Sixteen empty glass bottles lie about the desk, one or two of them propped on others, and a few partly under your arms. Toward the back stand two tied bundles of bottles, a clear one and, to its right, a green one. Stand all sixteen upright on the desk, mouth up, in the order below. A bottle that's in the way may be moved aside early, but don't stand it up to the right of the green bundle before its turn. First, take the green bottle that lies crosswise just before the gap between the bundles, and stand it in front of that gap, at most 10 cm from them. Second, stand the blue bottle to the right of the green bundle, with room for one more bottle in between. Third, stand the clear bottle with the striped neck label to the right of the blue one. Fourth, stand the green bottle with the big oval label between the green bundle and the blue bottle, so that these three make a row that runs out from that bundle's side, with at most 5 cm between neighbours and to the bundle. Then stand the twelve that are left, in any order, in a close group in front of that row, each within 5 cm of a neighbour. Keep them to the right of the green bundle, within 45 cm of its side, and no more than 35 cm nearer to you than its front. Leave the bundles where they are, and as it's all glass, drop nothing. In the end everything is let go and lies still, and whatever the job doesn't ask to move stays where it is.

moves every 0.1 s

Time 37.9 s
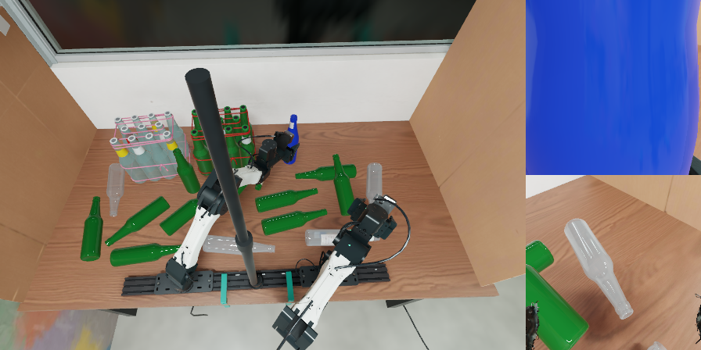C557 R594701343562541567574496433092 L529719436569509572572500430061

L502500499
hold
L501506499
L500510500
L500514500
L500514499
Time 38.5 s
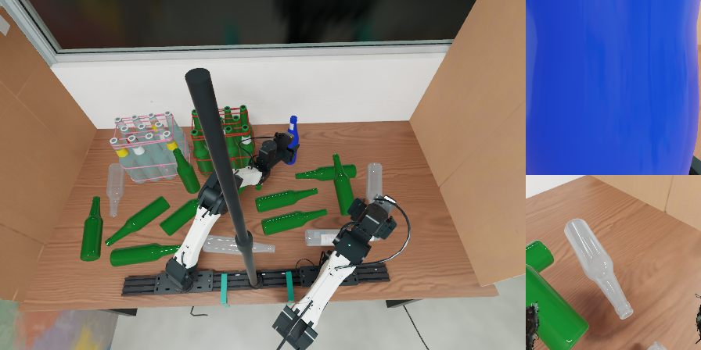C557 R594701343562541567574496433092 L530721436569508572572501430061

L500512499
L499510499
L499511499
L499514499
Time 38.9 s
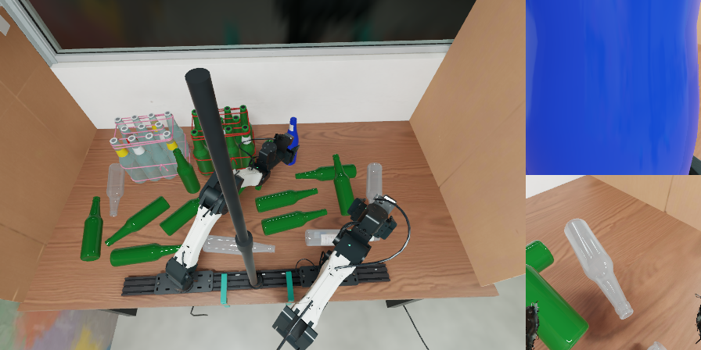C557 R594701343562541567574496433092 L530722436569507572572501430061

L499514499
L499513499
L499513498497500501490
L499513498497500501490
L499514498497500501490
L499514498497500501490
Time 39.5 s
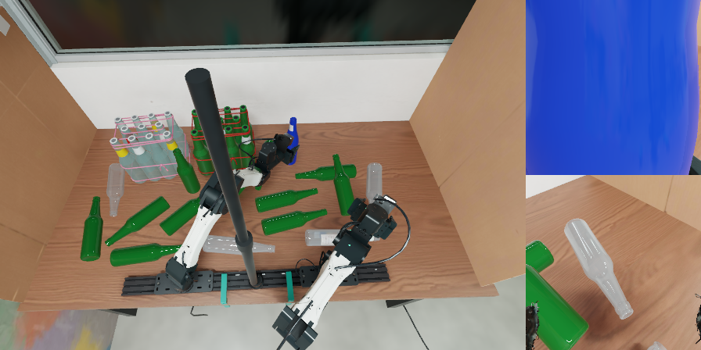C557 R594701343562541567574496433092 L530722436569506572572501430061

L499513498497500501490
L499513499497500502490
L499513499497500502490
L499512499
L499512499
L499511499
L499511498
L499511498
L499511499
L499510499
L499510499
L499510499
L499509499
L499509499
L500508499
L499508499
L499507499
L499507499
L499507499
L499507499
L500507499
L500507499
L499507499
L499506499
L499506499
L499506499
L499506499
L499506499
L500506499
L500504499
L500502500
L500502500499500500531
L500502500499500500531
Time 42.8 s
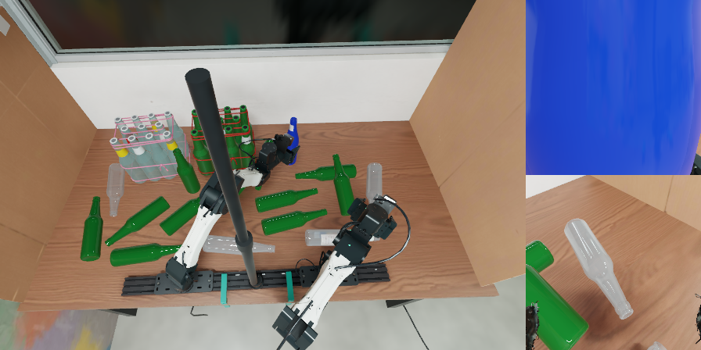C557 R594701343562541567574496433092 L530723436569507572572501430066

L500499500500500500524
L502469503506500496500
L502468503505499495500
L501467504506499495500
R497503499498501506500 L497454501507499494500
